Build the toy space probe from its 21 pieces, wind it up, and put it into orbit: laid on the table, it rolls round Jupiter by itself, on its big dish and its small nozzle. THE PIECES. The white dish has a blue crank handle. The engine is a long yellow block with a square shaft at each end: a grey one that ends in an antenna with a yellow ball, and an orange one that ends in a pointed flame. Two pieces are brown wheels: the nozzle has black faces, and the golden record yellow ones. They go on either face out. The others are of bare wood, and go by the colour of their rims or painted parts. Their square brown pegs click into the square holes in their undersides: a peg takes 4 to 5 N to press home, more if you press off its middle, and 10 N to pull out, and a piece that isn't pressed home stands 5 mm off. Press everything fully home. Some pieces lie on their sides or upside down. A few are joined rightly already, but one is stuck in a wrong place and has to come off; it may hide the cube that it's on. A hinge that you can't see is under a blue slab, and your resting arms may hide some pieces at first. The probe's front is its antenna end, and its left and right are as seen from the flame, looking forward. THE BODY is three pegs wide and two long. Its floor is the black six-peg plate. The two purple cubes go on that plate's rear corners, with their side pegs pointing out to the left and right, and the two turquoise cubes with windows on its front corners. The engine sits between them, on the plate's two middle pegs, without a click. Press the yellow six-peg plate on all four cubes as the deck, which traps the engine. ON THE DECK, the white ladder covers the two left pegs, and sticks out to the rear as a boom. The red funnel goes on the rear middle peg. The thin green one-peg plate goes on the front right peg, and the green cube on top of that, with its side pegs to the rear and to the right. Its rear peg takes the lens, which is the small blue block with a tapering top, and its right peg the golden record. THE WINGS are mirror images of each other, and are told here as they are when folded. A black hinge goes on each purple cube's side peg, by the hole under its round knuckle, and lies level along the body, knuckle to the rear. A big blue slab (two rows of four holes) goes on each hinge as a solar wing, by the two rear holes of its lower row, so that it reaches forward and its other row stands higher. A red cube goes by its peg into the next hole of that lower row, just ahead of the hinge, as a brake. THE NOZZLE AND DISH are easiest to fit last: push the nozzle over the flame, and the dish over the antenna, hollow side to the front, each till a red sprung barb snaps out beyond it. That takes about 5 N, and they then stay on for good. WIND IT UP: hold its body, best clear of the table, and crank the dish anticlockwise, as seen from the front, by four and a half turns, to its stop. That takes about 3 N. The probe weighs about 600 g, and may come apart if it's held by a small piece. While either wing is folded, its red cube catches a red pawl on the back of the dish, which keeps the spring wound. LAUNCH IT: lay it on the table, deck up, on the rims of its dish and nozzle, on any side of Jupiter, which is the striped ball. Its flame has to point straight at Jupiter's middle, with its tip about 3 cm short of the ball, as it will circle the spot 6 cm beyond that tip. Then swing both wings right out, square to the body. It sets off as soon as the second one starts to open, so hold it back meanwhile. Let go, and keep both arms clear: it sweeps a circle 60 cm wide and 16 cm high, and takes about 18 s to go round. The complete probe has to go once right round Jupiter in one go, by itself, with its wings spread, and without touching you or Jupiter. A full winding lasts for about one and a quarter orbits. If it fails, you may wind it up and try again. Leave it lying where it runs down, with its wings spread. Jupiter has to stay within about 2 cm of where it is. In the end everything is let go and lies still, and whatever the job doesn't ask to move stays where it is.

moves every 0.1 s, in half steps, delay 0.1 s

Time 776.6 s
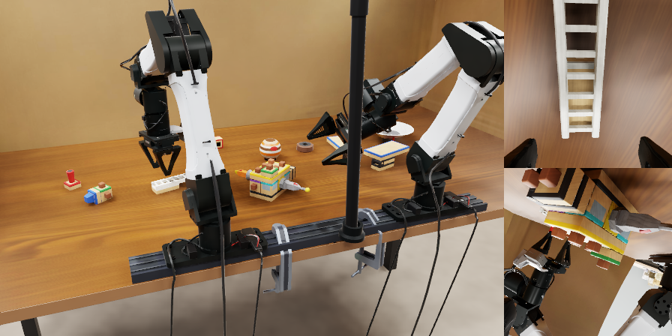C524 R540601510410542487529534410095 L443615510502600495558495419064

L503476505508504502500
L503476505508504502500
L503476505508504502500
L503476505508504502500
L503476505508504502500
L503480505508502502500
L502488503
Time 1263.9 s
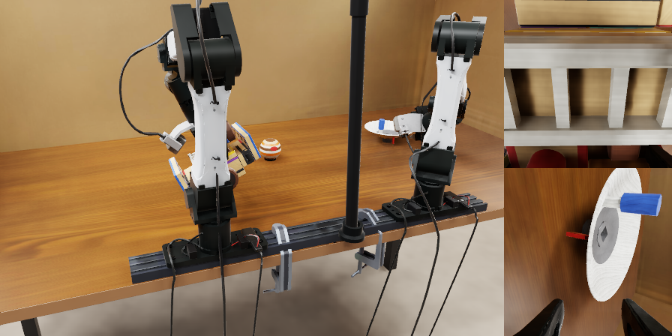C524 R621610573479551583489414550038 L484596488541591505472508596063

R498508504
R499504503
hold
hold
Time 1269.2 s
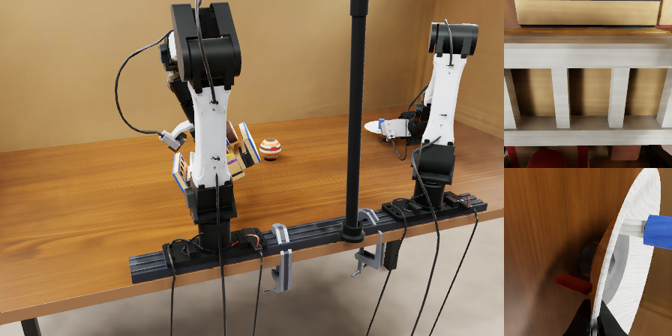C524 R616618586479553582487415551004 L484596487540592503488502599063

R499496496 L504508495514556507490
R499482498 L503508493514556507490
R497466499 L503508493514558507490
R494440509502500503497 L503508493513558505490
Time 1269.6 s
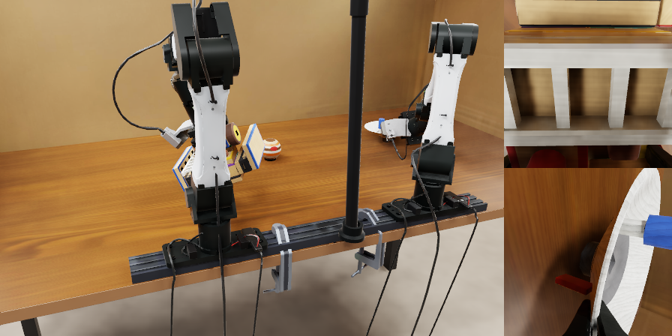C524 R616618586479554582488416552004 L485597487538593500516493598063

R489414520507500507497 L501508494513558505490
R491418523512500504497 L501504494509544506490
R487404531516500506497 L501504494508540504490
R479402529512500511497 L499504496508538504490
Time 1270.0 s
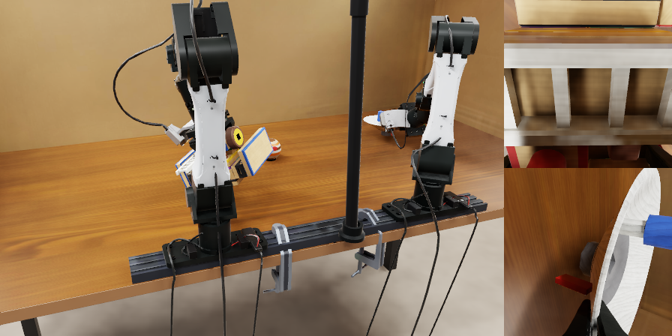C524 R615612588477555581491416554004 L485598487536593497539488591063

R474398530512500514497 L499504496508538504490
R468386531512500518497 L501504494508540504490
R461386529510500522497 L501504494508540504490
R455388526510500525497 L501504494508540504490
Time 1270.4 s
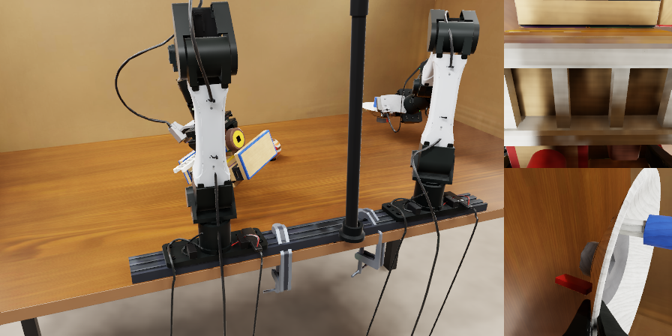C524 R611602592474553581497416554004 L485598486534594495553485583063

R447390519507500529497 L501504494508542504490
R440392512503500532497 L501504494508544504490
R442400508503498532497 L501504494508542504490
R436400502501498533497 L499506496508544504490
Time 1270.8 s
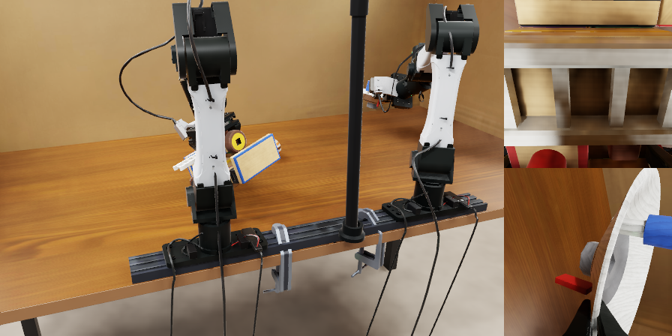C524 R603591596469551580509418556004 L485599486532594494567482572063

R429404495496498537497 L498506494508546504490
R438414494498498533497 L499504496507540503490
R434414489495498535497 L499504496507544503490
R430418482487500538497 L501504494508548502490
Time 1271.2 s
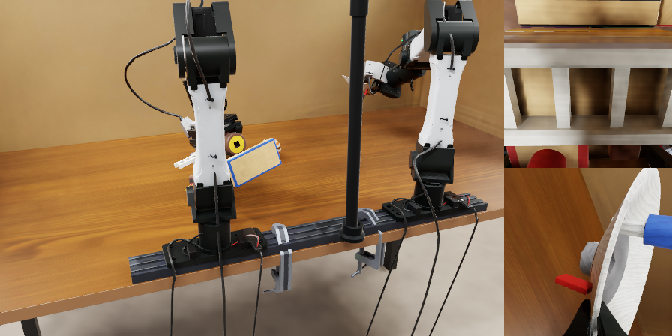C524 R593583596462551577522424561004 L485599486530595492579480557063

R441426484493498532497 L501504494507540503490
R439422481494498533497 L501504494507542503490
R434426475486500536497 L500504493507548503490
R421426466481500540497 L500506493508552504490
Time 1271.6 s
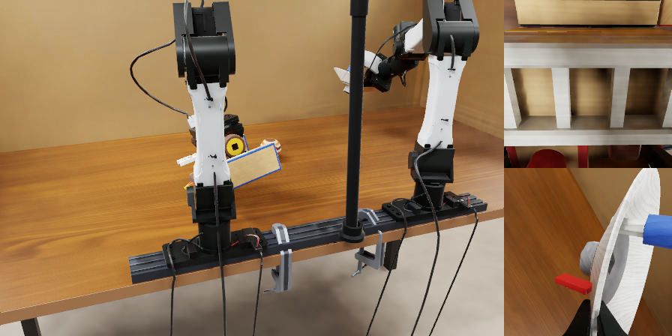C524 R584579594455554571533436569004 L486600486529595490589478540063

R416422462479500541497 L498506494508554504490
R420424457477502540497 L499504496507550503490
R424428455474502540497 L499504496506544501490
R427432453471502539497 L498504497504534502490
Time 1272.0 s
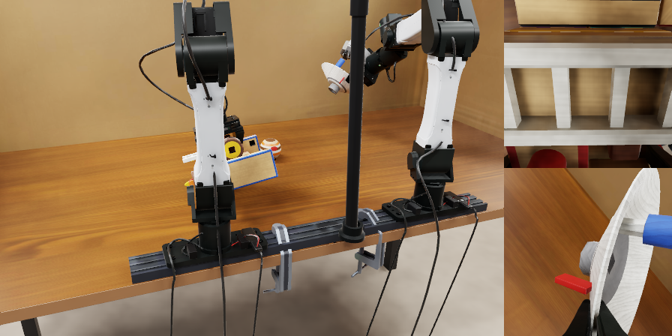C524 R571575588447558562544456578004 L486600485526596488596477519063

R430436451470504537497 L499502496502526503490
R451440463483502528497 L498502497501518502490
R456442464486502526497 L498502497499512503490
R460446462485502525497 L498502497499508503490
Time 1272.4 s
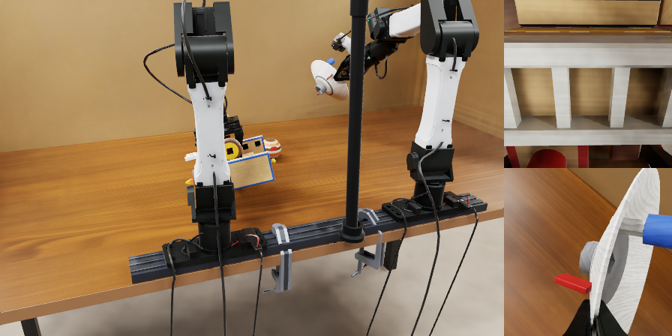C524 R562572583441561553551477583004 L486600485524596487597477508063

R456448460484502523497 L498502497499506503490
R467448469492500520497 L498502497498506501490
R474448472494500516497 L499502496498506501490
R479450473496498515497 L499502496498506501490
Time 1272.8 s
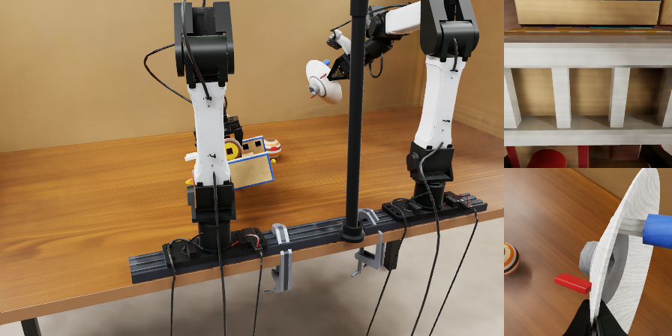C524 R557571579438562548555491583004 L486601485524596487597477507063

R476450472497498514497 L498500497
R478450474497498514497 L498500497
R478452474499498513497 L498502497
R479452476500496514497 L499502498
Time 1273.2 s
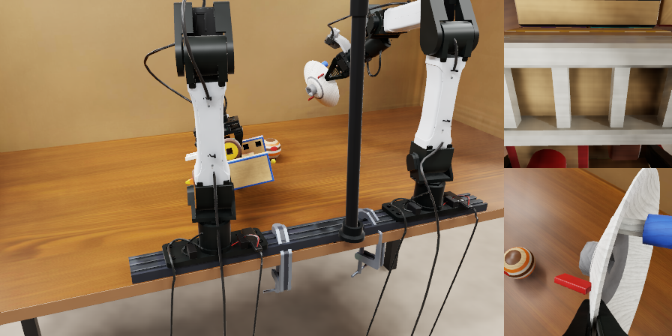C524 R555571576437564545557498582004 L486601485524596487597477507063

R480452475499496513497
R483454478501496512497
R486452483505496511497
R490456485507496510497
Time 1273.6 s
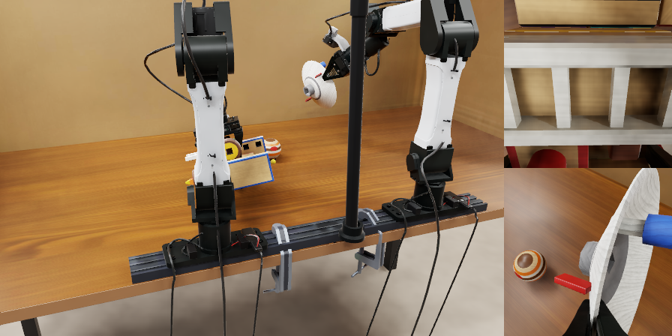C524 R552570574436564542558504582004 L486601485524596487597477507063

R491456487508494509497
R491456487508494509497
R491456487510494508497
R493456486510494508497
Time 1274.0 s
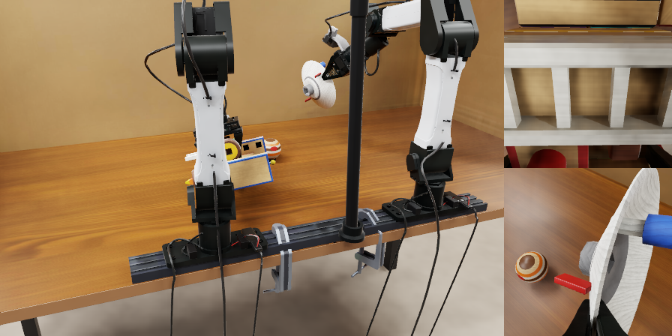C524 R552570574436564542558505581004 L486601485524596486597477506063

R493456486510494508497
R494456487510494508497
R494458487510494508497
R494458487510494508497
R494458487510494508497
R494458487510494508497
R494458487510494508497
R493464490509494506497
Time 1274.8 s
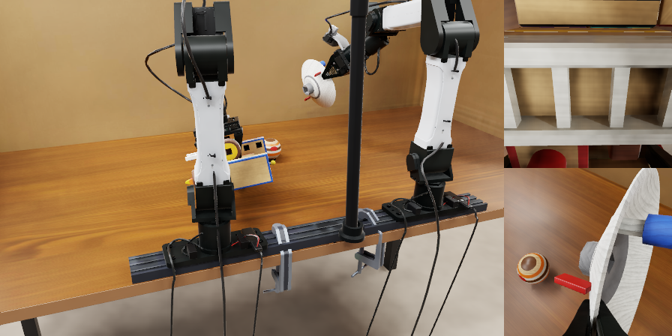C524 R552569574436564542558505581004 L486601485523596486597477505063

R496476493505496504497
R497490499
hold
R482496481486502505497
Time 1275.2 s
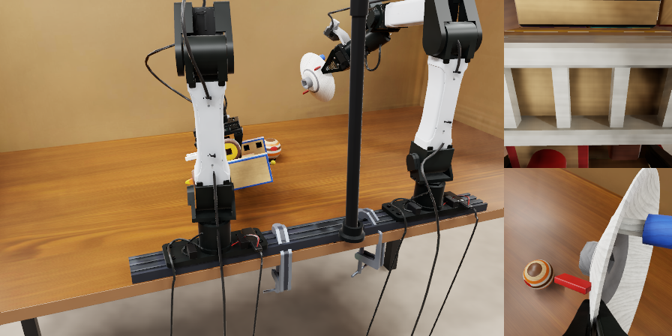C524 R551565573433560543556504583004 L486601485523596486597477505063

R466496460471504510497
R453494445460506513497
R453492442457508515497
R456490443454512514497
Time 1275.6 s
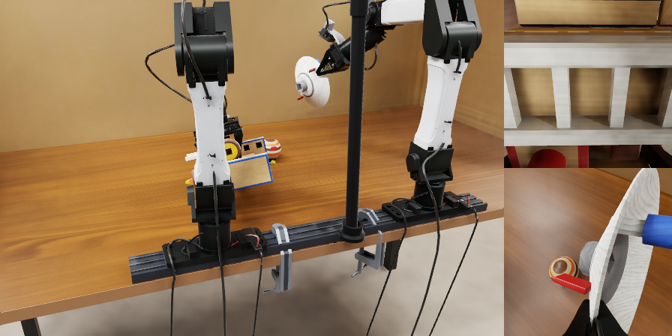C524 R546565566431564534556518581004 L486601485523596486597477505063

R458492442453512513497
R461494439451514509497
R463496438451514507497
R466498439451516507497
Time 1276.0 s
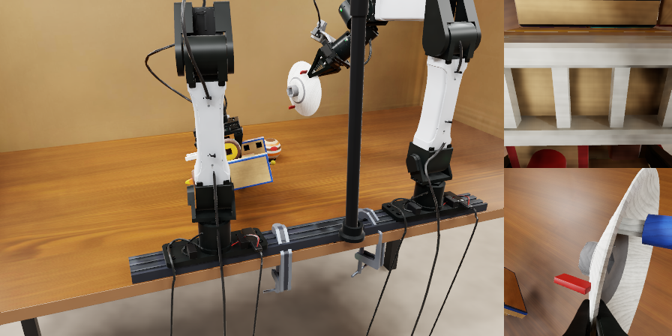C524 R540565557430568522558537572004 L486601485523596486597477505063

R468500439452516504497
R473502439450516500497
R474500438451516499497
R476504439452516497497
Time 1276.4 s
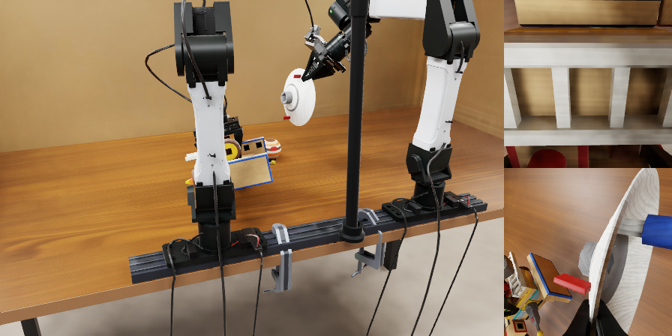C524 R534565546430571508562554556004 L486601485523596486597477505063

R477508438449516493497
R480510439451516492497
R479512441452518489497
R484520441451518485497
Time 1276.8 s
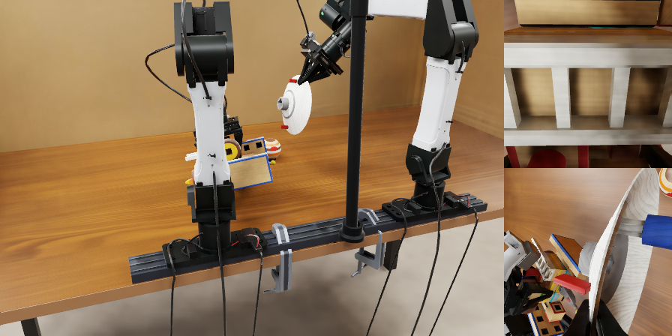C524 R530566533433574493568565535004 L486601485523596486597477505063

R485522442450518483497
R487526446450518480497
R488530447452516479497
R490536449452516475497
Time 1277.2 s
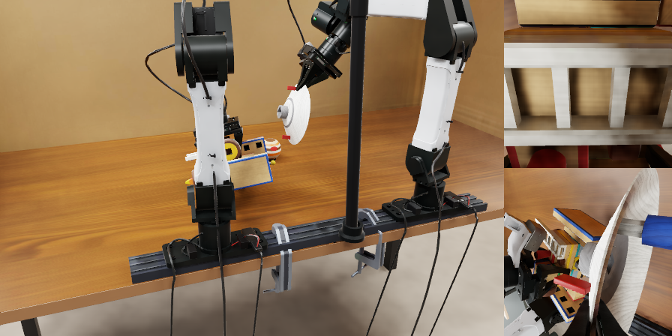C524 R529567523438576480575565515004 L486601485523596486597477505063

R492542450452516472497
R493548451453516469497
R496552452454516468497
R501560451455516465497
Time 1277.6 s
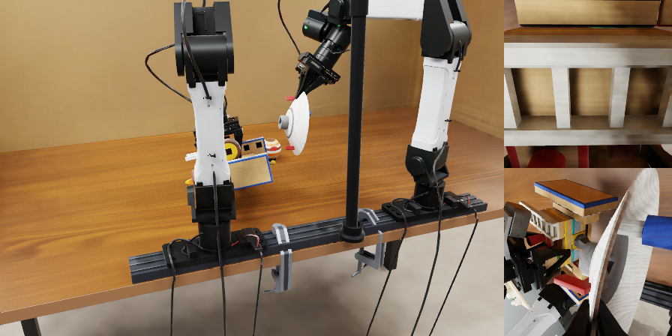C524 R528570515445577469582558498004 L486601485523596486597477505063

R505568451454516461497
R509562463464512469497
R507560468467510469497
R507558468470508470497
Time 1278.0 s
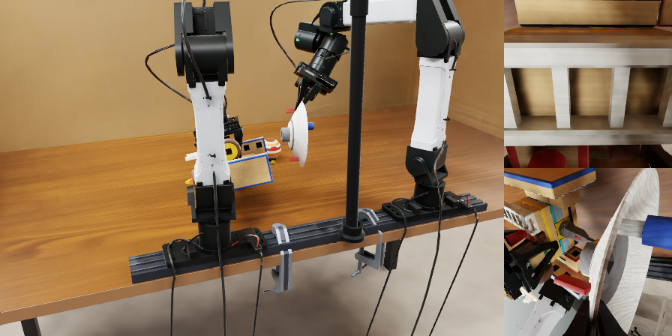C524 R527575508453578459588544483004 L486601485523596486597477505063

R506558467471506471497
R506556469472506473497
R505550475477506477497
R504546478478504479497
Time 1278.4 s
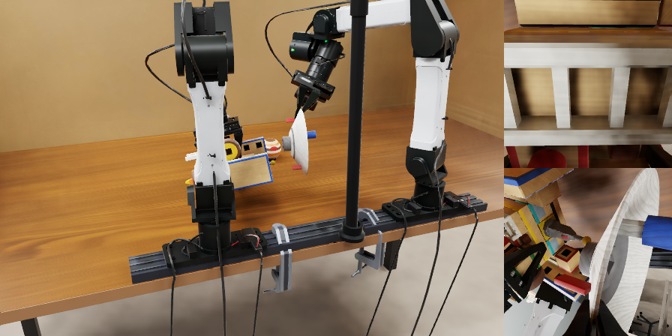C524 R527580505458578453591535477004 L486601485523596486597477505063

R504544481481504479497
R500542483483502482497
R498540482484502484497
R498538487487502485497
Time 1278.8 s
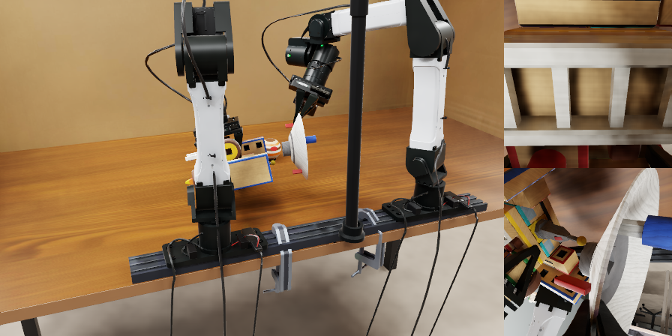C524 R526582503461577450592529474004 L486601485523596486597477505063

R499536488488502486497
R500534493489500488497
R503532493490500490497
R503530493490500490497
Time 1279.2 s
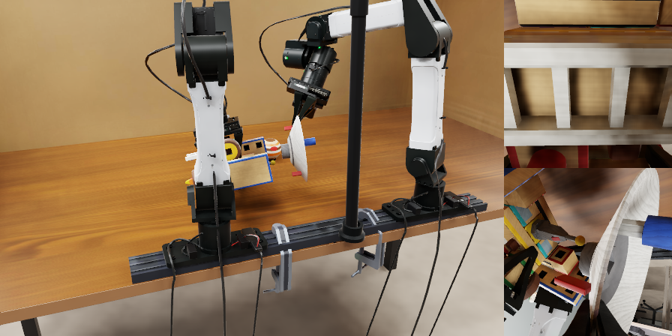C524 R525583502462577448592527473004 L486601485523596486597477505063

R503528493492500491497
R503528493492500491497
R504528495492500491497
R504528495492500491497
R504528495492500491497
R504528495492500491497
R504528495492500491497
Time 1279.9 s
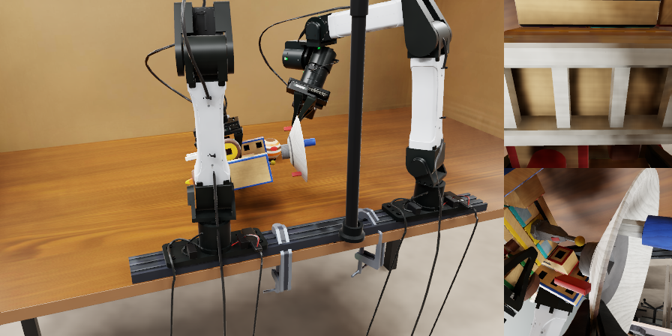C524 R525583502463577448592526472004 L486601485523596486597477505063

R504526495494500492497
R504518495497498495497
R503508498
R502506499
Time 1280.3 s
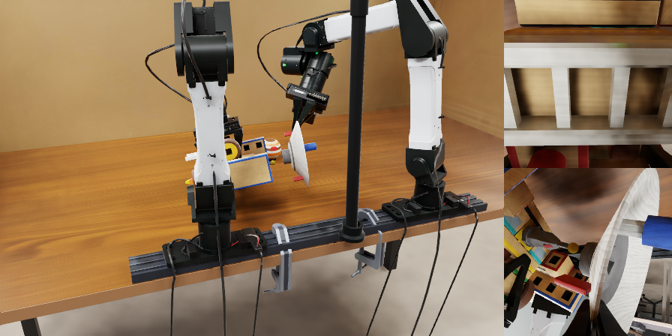C524 R525586501465576446593523471004 L486601485523596486597477505063

R502504499
R502504499
R502504499
R502504499
R502504499
R502504499
R502504499
R502504499
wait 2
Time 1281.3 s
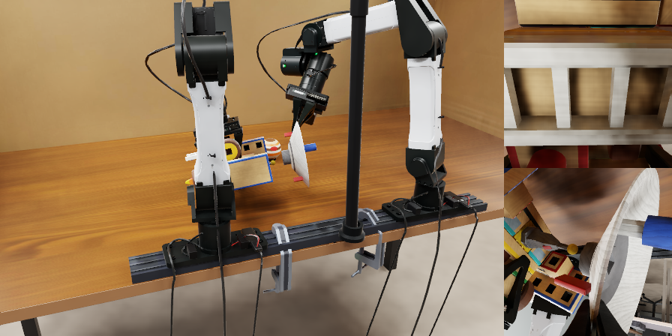C524 R525586501465576446593522471004 L486601485523596486597477505063

hold
R499502498
R496504498
R492506498499500498497
R487508499
R488506501
R489502502
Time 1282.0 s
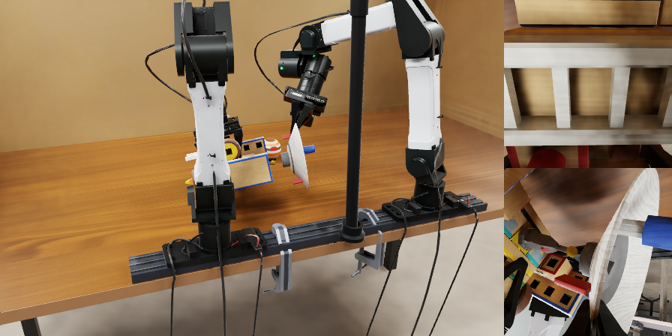C524 R524587500466576445594521472004 L486601485523596486597477505063

R491500501
R492498503
R494498502
R495496503
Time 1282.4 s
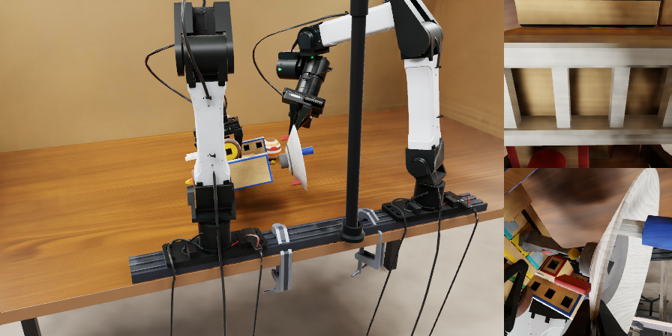C524 R523588500467576445594521473004 L486601485523596486597477505063

R495496503
R495496503
R495496503
R495496503
R495496503
R495496503
R497496502
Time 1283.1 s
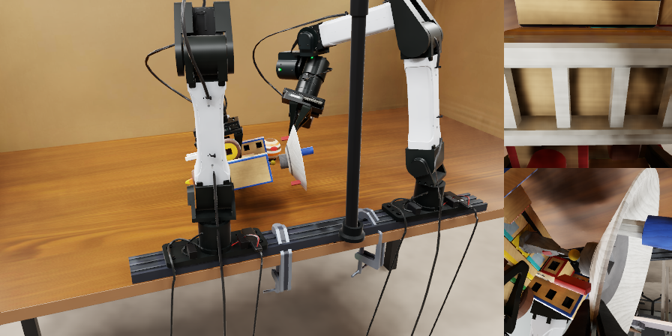C524 R523588500467576445594521472004 L486601485523596486597477505063

R497496502
R497496502
R497496502
R497496502
R497496502501502502497
R497496502
R497496502
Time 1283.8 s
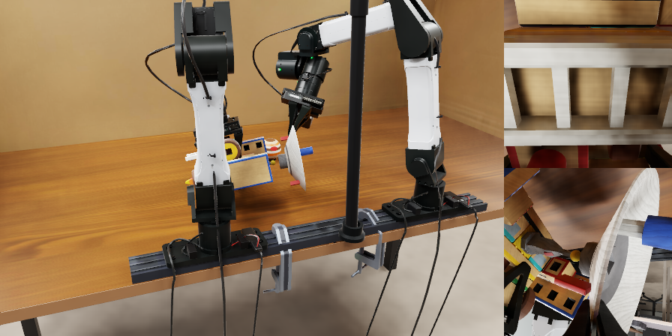C524 R523588501466576445593521471004 L486601485523596486597477505063

R496496501
R494496502
R492496503504502502497
R491498504
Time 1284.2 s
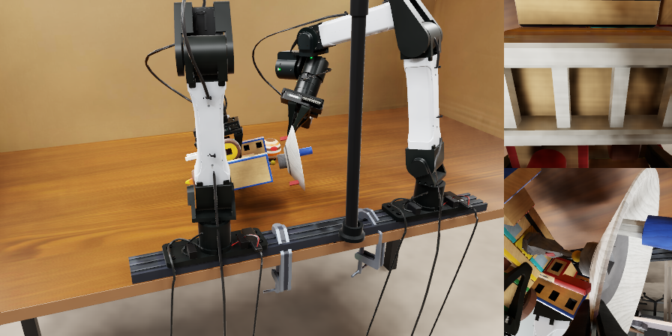C524 R522588501466576445593521471004 L486601485523596486597477505063

R489498502
R488500501
R484500501
R479502502
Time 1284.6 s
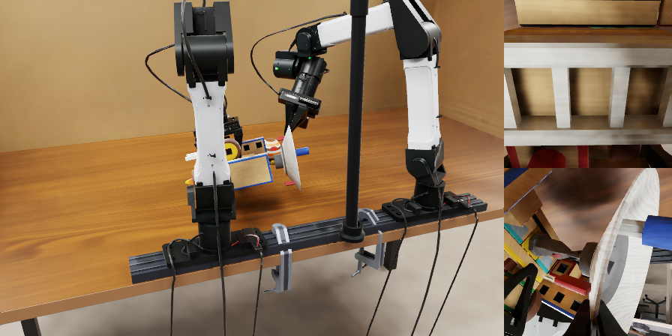C524 R520589501465577446593522470004 L486601485523596486597477505063

R478502503
R476502504
R483500504
R485498503
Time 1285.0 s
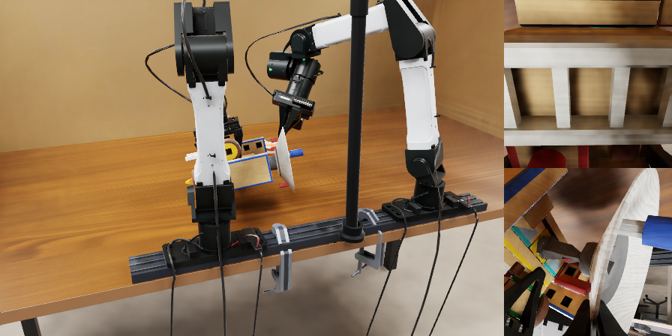C524 R517590500465577446593522470004 L486601485523596486597477505063

R485498503
R485498503
R485500503
R485500503
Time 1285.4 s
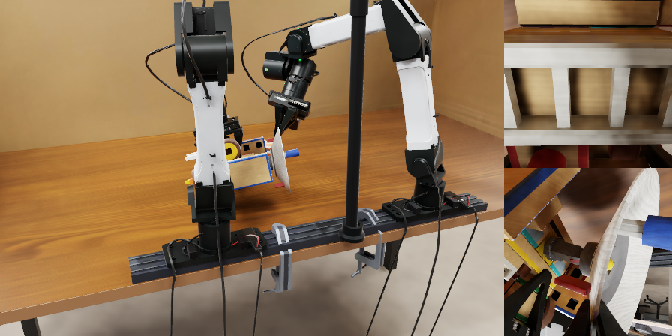C524 R515590500465577446593521470004 L486601485523596486597477505063

R486500505
R491500504
R495498503
R498496504
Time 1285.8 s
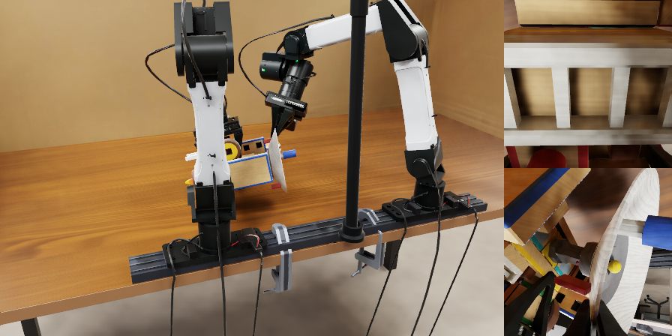C524 R513590500465577446593521470004 L486601485523596486597477505063

R498496504
R498496504
R498498504
R498498504
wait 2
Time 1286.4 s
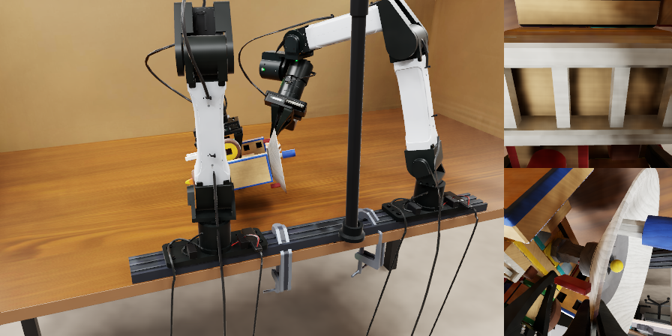C524 R512590501465577446593522470004 L486601485523596486597477505063

R494500499
R489500498
R476500500501500504497 L512496499501500494490
R465498502501500509497 L522494500502500489490
R468496503501500509497 L522494500502500489490
R475494502 L517494500502500492490
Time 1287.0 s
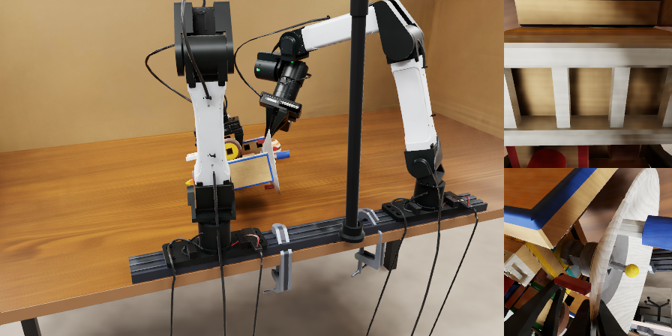C524 R509591500464576447593523471004 L486601485524596486597476506063

R475494502 L516496499502502492490
R472494502500500507497 L517494500502502492490
R471494503500500507497 L519494499502502489490
R471494503500500507497 L519494499502502489490
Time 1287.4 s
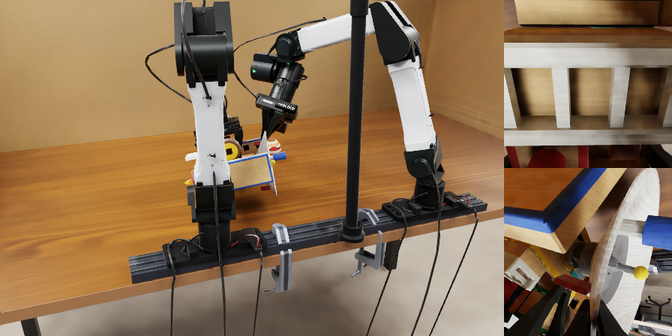C524 R507592500464576446593522470004 L485601485523596486597478506063

R468492503500500507497 L522494500502502489490
R468492503501500509497 L524494500503502486490
R472490502501500509497 L527492501503502483490
R478488503502500511497 L530492501502500482490
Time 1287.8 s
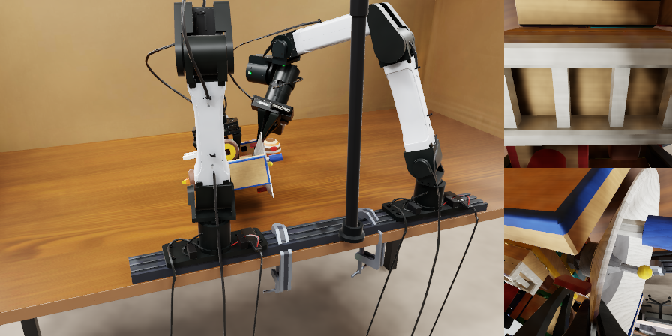C524 R505592500465576446593521470004 L484601485520597485598481506063

R470484506503500515497 L543488502505502475490
R463480506504498519497 L554486502505502468490
R457476508504498524497 L563482503504502463490
R452472508504498527497 L573478504505502458490
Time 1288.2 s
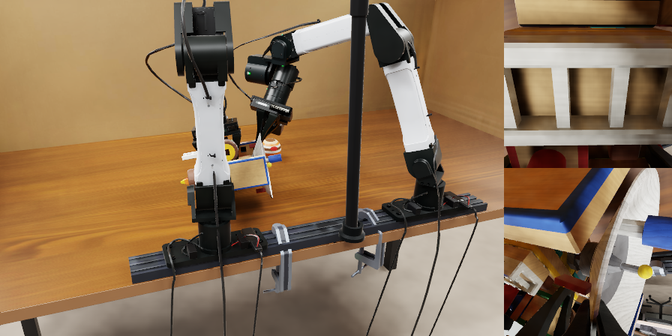C524 R504593500465577446593521470004 L484601485519597485598482505063

R455470509504498527497 L573478504505502458490
R458470509504498524497 L575478504506502455490
R460470508503498522497 L577478503506502455490
R460470508503498522497 L577478503506502455490
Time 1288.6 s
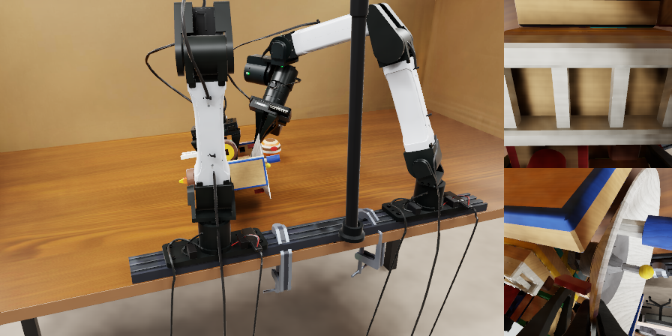C524 R503593500465577446593522470004 L483601485517597485598483506063

R470474506502500518497 L565482504505502461490
R477478506502500513497 L556486503504502466490
R485480506500500510497 L550488502504502471490
R485480506501500512497 L550488502504502471490
R486482505501500509497 L543490502504500473490
R493484504502500506497 L537492501504500478490
R498486504499500503497 L532494500502500482490
R501488502500500500497 L524496500502500484490
R504492502 L517498500502500489490
R501494502 L514498500500500490490
R501494502 L514498500500500490490
